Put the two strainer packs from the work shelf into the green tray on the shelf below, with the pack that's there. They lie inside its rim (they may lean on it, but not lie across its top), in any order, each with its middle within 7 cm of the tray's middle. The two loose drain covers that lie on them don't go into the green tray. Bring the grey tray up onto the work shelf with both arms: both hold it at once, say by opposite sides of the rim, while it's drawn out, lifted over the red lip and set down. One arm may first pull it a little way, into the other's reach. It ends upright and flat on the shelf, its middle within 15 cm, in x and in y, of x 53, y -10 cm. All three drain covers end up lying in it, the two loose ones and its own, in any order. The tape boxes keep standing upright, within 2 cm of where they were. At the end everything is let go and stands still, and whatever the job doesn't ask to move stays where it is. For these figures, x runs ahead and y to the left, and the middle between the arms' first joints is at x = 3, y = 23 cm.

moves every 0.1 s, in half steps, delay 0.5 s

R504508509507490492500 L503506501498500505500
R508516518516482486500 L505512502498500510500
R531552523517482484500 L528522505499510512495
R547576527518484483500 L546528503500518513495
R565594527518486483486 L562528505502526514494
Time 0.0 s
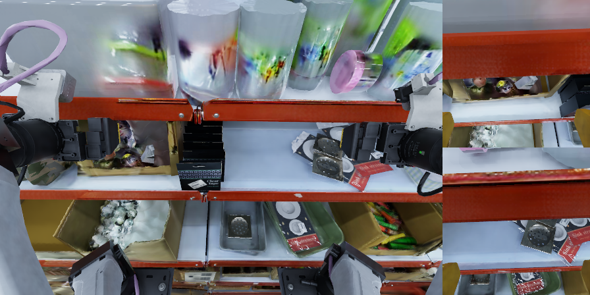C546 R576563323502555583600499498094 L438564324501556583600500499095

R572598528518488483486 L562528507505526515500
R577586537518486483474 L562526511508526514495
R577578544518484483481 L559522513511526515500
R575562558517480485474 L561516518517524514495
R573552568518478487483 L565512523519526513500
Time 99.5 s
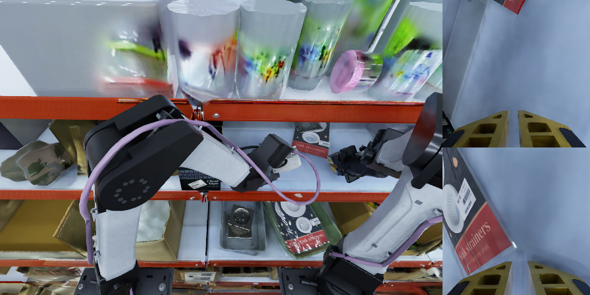C546 R601635367486571569544567441013 L541623359534558574542562433009

R485494553511470471500 L548544566453430427506
R485496549508480483500 L542544569458444442500
R489498538506488493500 L526546567467462467500
R487498530504492498500 L518550562473476484500
R487498519 L511550552479488497500
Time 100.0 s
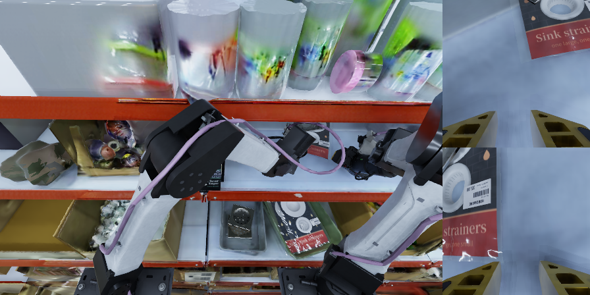C546 R607634370489570571586543472030 L557628371531560574591504459027

R483498512 L510550546483494501500
R484498509 L505542544486498502500
R484498509 L501536546488498503500
R484498509 L502532539492498502500
R484498508 L502528532494498501500
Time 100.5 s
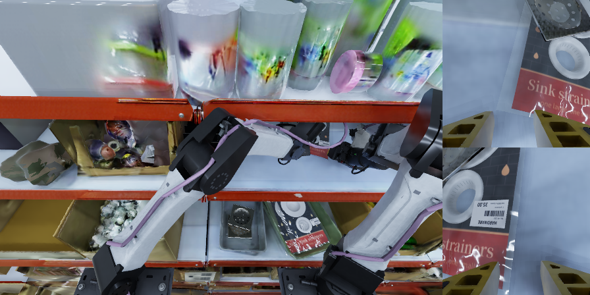C546 R607634377488568572592535482031 L568631383530564571594470487031

R485498507 L498532519
R491498504 L495532513495498503500
R494498501 L490532511
L490530511
L490530511
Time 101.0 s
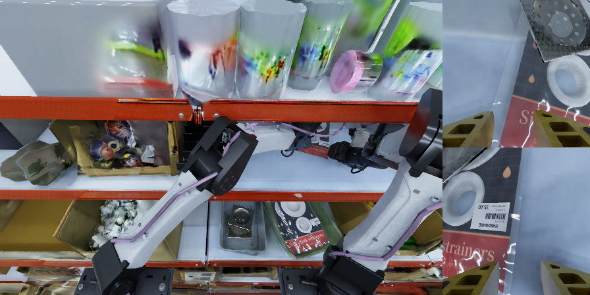C546 R606634377488568572592534483031 L572632391530566569594467490031

L490530511
L492526510
L494518507
R500500500500500500500 L500500500
hold
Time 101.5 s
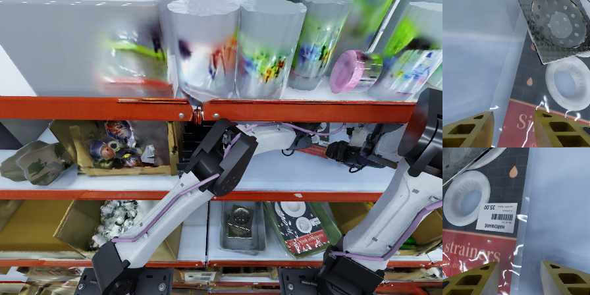C546 R605634378487568572593534484031 L572633391530566568594467490031

hold
hold
hold
R499500503 L502502499
R497498503500502500500 L501504497499500503500
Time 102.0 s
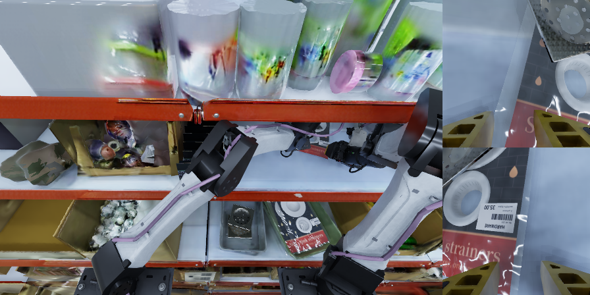C546 R605634378487568572593534484031 L571635392529568568594468491031

R490498507 L505504496
R486498508 L508504494
R483500510 L513506490
R475500512 L513504490
R468500512 L514502492
R464500512 L517502488
R465500510 L518500487501500502500
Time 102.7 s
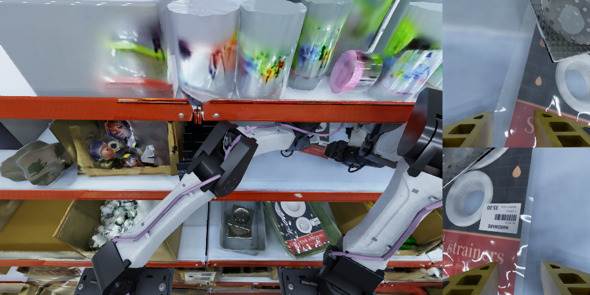C546 R604634378487568572592535484031 L572635392529568567594468492031

R500500500500500500500 L500500500500500500500
L500500500
hold
L505500496
R498500501 L506498495502504499500
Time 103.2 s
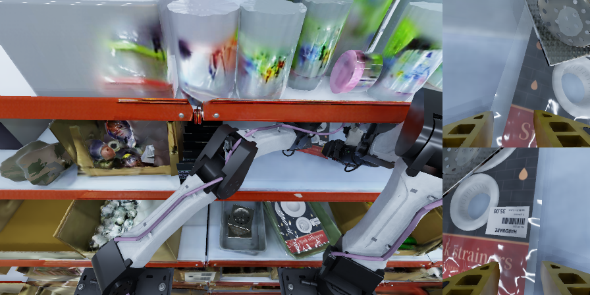C546 R603634380488567573592536483031 L573636393529568567594467492031

R497500503500502500500 L511496495502506499500
R491500504 L513498494502508499500
R487500506 L514498492502508499500
R483500506 L514498492502508499500
R481500507499498498500 L512500492502508499500
R478502501499494498500 L511498491504506498500
R477502497499488498500 L515494489505506497500
R481502491497486499500 L512494479504508498500
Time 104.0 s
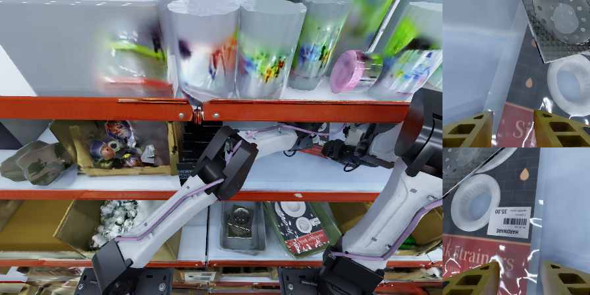C546 R602634380488567573592536483031 L574636392530568567594467491031

R483504486497482499500 L508496470501508502500
R488504479497482499500 L509496456498508505500
R495504474496482500500 L512498448496510506500
R503504468494484501500 L513498437495512509500
R504504465495482503500 L518498428495512509500
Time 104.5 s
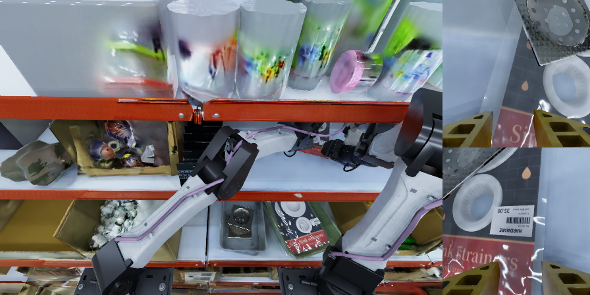C546 R602634380487567574592536483031 L576635393532566568593465490031

R509502463496482502500 L521500420493514508500
R511504462496482500500 L522500417493514508500
R512502464497482499500 L521500416493514508500
R511502466497482499500 L519502417492514506500
R511502466498482501500 L519502417490514507500
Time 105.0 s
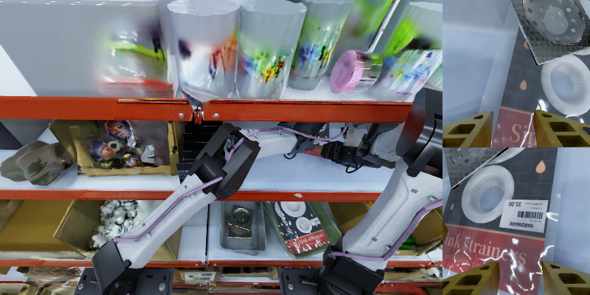C546 R600634378480567572593536493031 L575635391533565569593465489031

R512502468500480500500 L519502417490514507500
R511502471500480500500 L518504415488514508500
R509502472500480500500 L517504413488514508500
R507502472500482500500 L516506411486514508500
R506500471500482500500 L516506411484516509500
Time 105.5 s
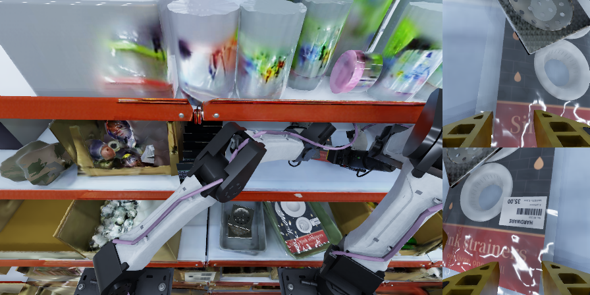C546 R603634372474568568593536500032 L578636381533566567594469485031

R505500473501482502500 L516506409484516509500
R505500473501482502500 L516506409484516509500
R504500476502482504500 L516506409484516509500
R502500475502484504500 L516506409484516509500
R501498478502484504500 L516506411484514509500
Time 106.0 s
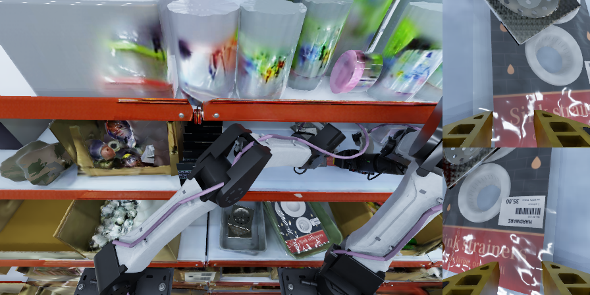C546 R607634368468569565593536508032 L580636373533568565594470483031

R498498477502484504500 L515506414484514509500
R502498479502486504500 L517506417484514509500
R502496481502488504500 L518504419484514508500
R503496488502492504500 L518502428485514507500
R502496490503494503500 L519500436488514503500
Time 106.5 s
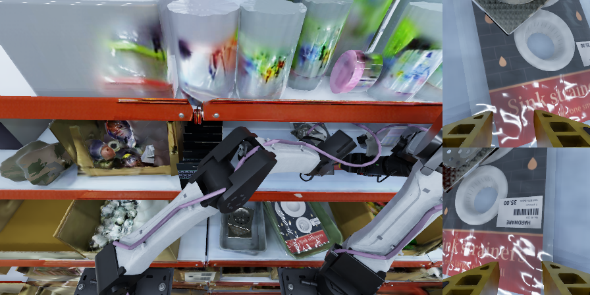C546 R610634365464569562592535515032 L583636365534571562594473480031

R501496493 L514500449490512502500
R499496494 L512498459492510502500
R497496495 L510500460492510502500
R497496495 L511498462492510502500
R498496496 L511498462492510502500
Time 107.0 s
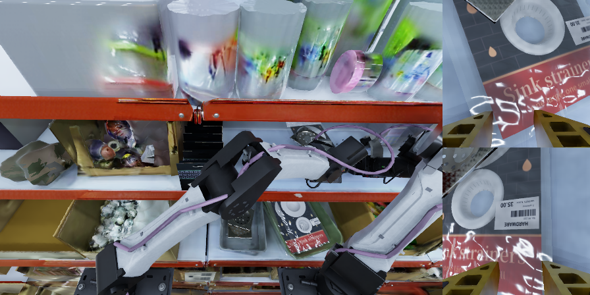C546 R611634363460570560592534521032 L585636357533574558594475478031

R498496496 L511498462492510502500
R497496499 L509498467494508501500
R496496500 L507498472494506501500
R496496502 L504500480496504500500
R496498502 L500498491
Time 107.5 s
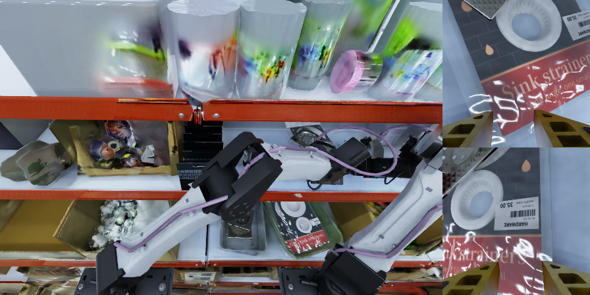C546 R612634363460569560591534522032 L586636355533575557594476477031

R496498502
R496498500
hold
hold
L500498504
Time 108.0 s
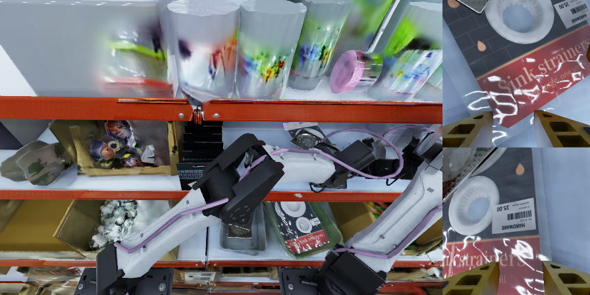C546 R612634362459568561591534522032 L587636351534577554594476475031

L500498504
L500498504
L500498504
L500500504
L500500504
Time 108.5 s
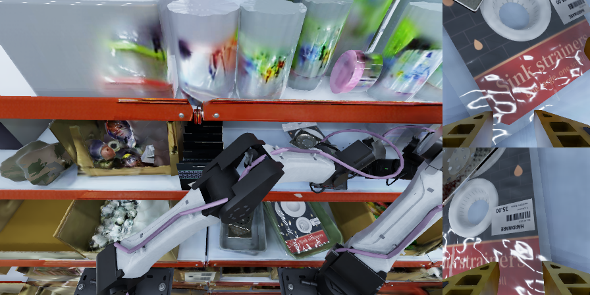C546 R612634362459568561591535522032 L587636350535577553593475474031

R518486516505514496500 L499488507507504501500
R538474531509528491500 L500478509514510502500
R547464549516542486492 L493454514530528513500
R558450564522552477492 L489430520545542521500
R545458565520552476490 L477414531561554536500
R535470563516550477495 L474398545572562542500
R522486547509540481500 L471396562582564548500
R512496532506530484500 L469402576586566553500
R527488525507522481500 L467416581588564557500
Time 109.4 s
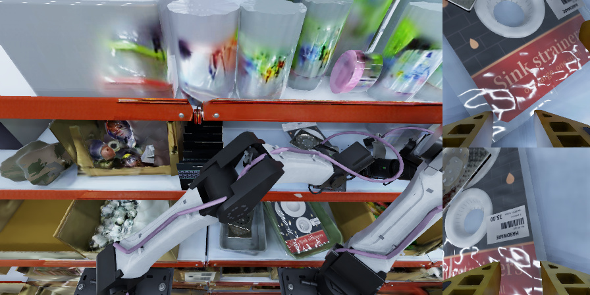C546 R612634364464566565592537513027 L586636349537576553592480466031

R539486522511518480500 L459426589587562559500
R543492518509516481500 L453434594585558565505
R540498515507514481500 L452434592584558567505
R538504511505512482500 L461432597582556568505
R535508508501512484500 L466434599580554569500
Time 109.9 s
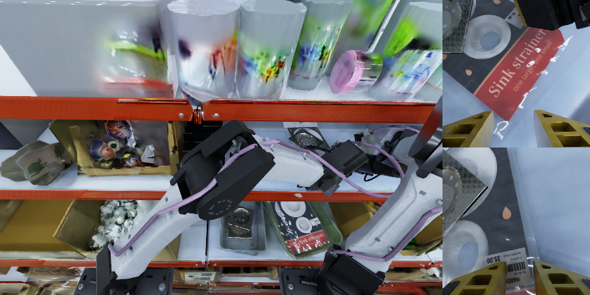C546 R608634371476566572593536499020 L581629350541568560567522429031

R534510507501512484500 L473438605575546562500
R532508507500512485500 L472446603566540558500
R531508506500512485500 L473460589550526543500
R531508506500512485500 L474474578536514530500
R531508506500510487500 L482482557525506515500
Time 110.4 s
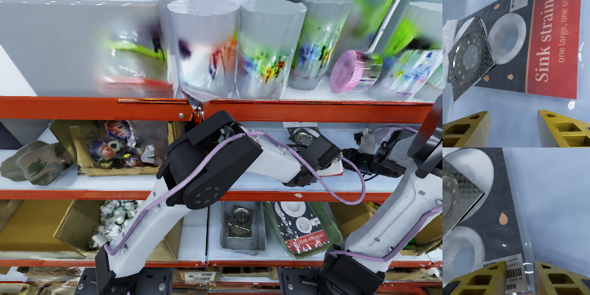C546 R608634372478564574594535497020 L572628361542560568514570430037

R533508505500510487500 L491486542516502506500
R530508504500510487500 L495490533512500501500
R527506501499510489500 L494494529509498500500
R521506497498508492500 L492494530506496499500
R514506496496506495500 L492496530506494499500
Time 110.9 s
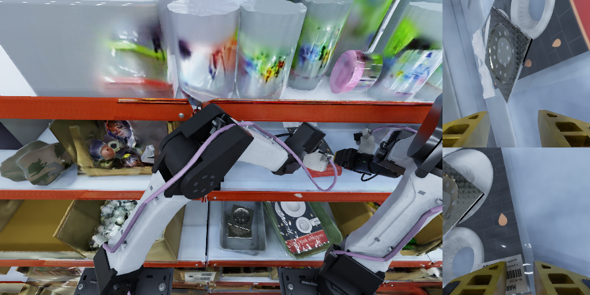C546 R608634372479564574594534497020 L567623374541552575477585453037

R505506496 L493498528505494497500
R500506496 L497498521504496498500
R500506496 L501496513
R500506496 L505490506
R498504496 L503490503
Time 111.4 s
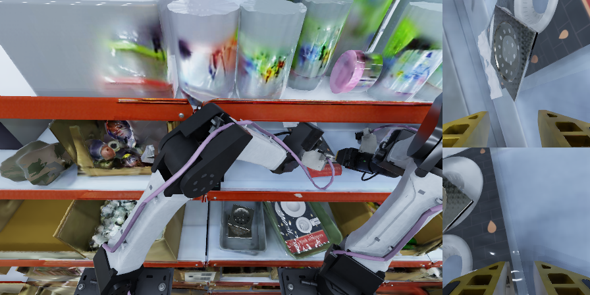C546 R611634373485564576596529495020 L567621375542550576474587457037

R498504496 L501494502
R497504497
R498504496
R498504496
R498504496
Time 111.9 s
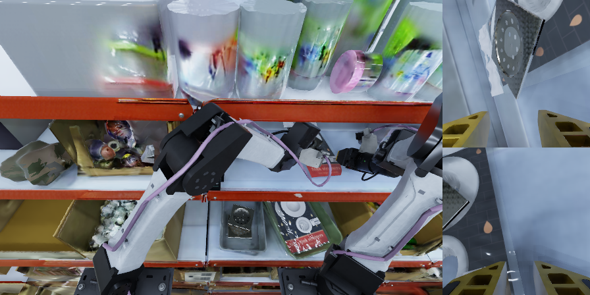C546 R612634373486564575596528494020 L566621378541549577475587458037

R497504497
R497504497
R498504496 L503508505
R498504496 L506514513
R498504496 L507526525
R497504497 L504538538
R497504497 L503546540498500501496
R497504499 L505544540
R499502498 L511536533498502501500
R499502498 L516526526
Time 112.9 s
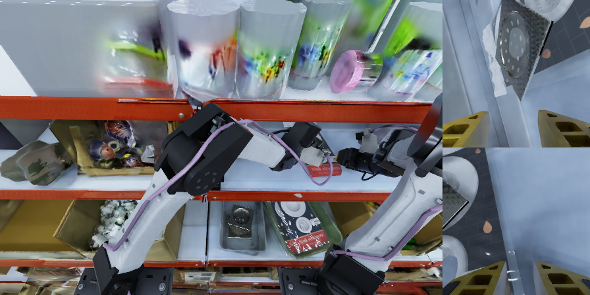C546 R612635373486565575596528493020 L567621379541548578476588459037

L520512524
L518510525496504502500
L516508526
L513510525496504502500
L509514520
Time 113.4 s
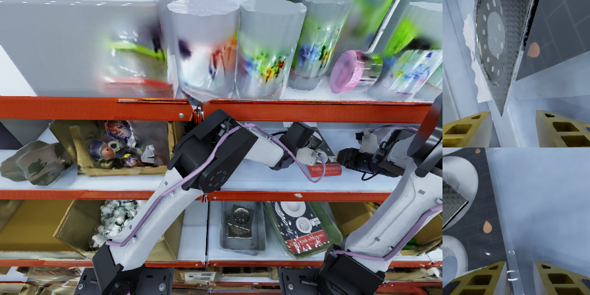C546 R612635373486565575596528493020 L567630387538549579475587458034

L507514515496504502500
L509494511506504495493
L509474509515502489493
L505476502516504491481
L499484494514504492485
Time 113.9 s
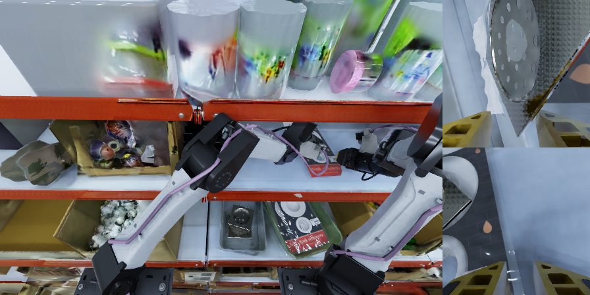C546 R612635373486565575596528493020 L571629393539546579477589459034

L496490491509504496486
L495482494507502497493
L496468495505502496490
L494458496506500493500
L491442489506500493500
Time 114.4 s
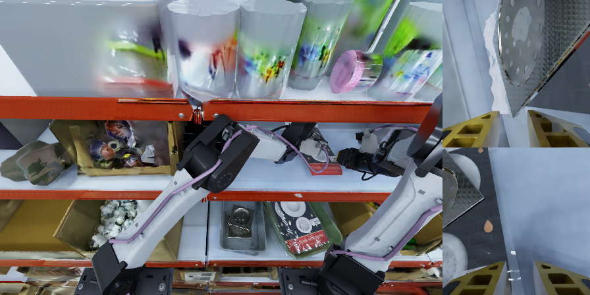C546 R612635373487565575596528493020 L573627395541542581479591464017

L487426482507500490500
L479414463508500490500
L477404449510500489500
L476414447508500490500
L486428445505502491500
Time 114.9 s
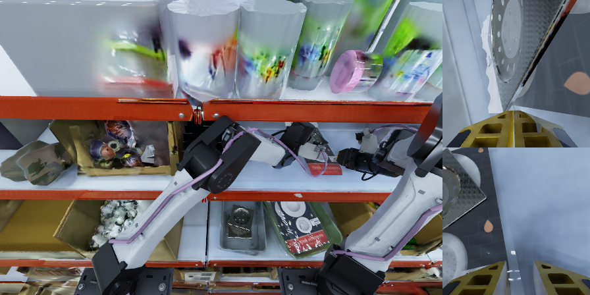C546 R612635373487565575596528493020 L572629394541540582479591466000

L497446460503504492500
L501458473503502492500
L500462487503500492500
L499464489503500492500
L501464488503502492500
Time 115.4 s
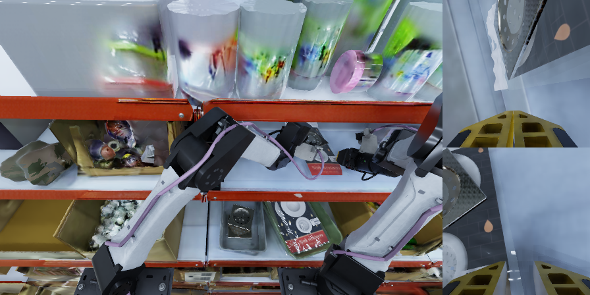C546 R612635373487565575596528493020 L566623388540540583478592466000

L501464488503502492500
L505464491503502492500
L506468495503502492500
L506482495
L503500497
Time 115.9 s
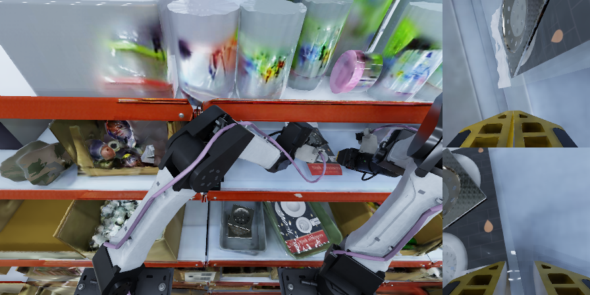C546 R612635373487565575596528493020 L565622385540540582478592466000

L501512497
L499512498
L500510500
L500510500
L500510500
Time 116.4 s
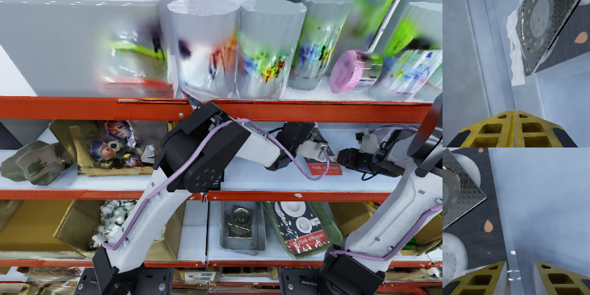C546 R612635373487565575596528493020 L566615384542536583482593469000

L500508500
L498510501
L498508501
L500508500
L507524477489514509514
L516540453482526517508
L519550425473540523517
L520544405470548527509
L519524401473546523521
L519506408476542520515
L520508438481530515511
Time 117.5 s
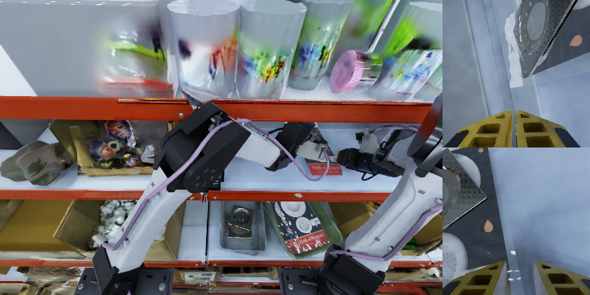C546 R612635373487565575596528493020 L566617383544538581480592467006

L519520465483522515500
L521526493488512512500
L528528513492508510500
L527544521493504510500
L519560518491504513500
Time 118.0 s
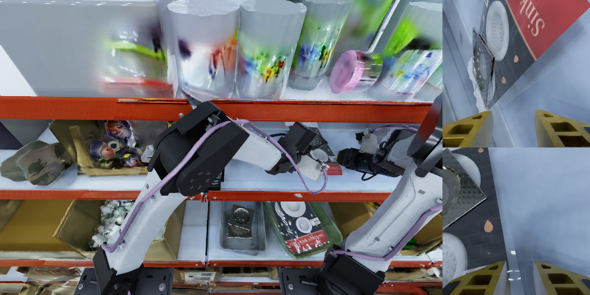C546 R612635373487565575596528493020 L569626368555558561459581459033

L514556516493502514500
L515540519494502511500
L522524523498502505500
L522516525
L519518522
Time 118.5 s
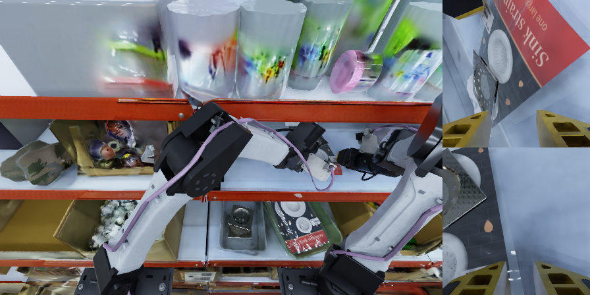C546 R612635373487565575596528493020 L575627367557562554455578457035

L519514522501502502500
L513508518504502498495
L509506516505502496495
L506508513505502496484
L502510510505502496487
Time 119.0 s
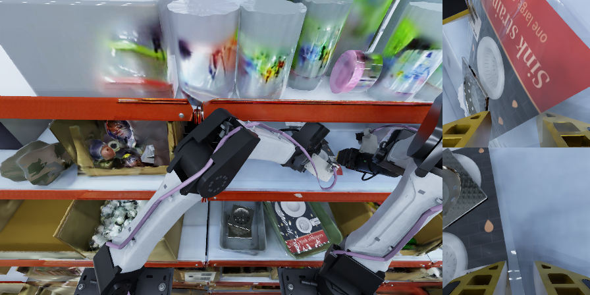C546 R612635373487565575596528493020 L579631370555566552452575455035

L498516505505502496482
L493520503503500497487
L488520499500500500484
L483522497497498503486
L483520497495498504486
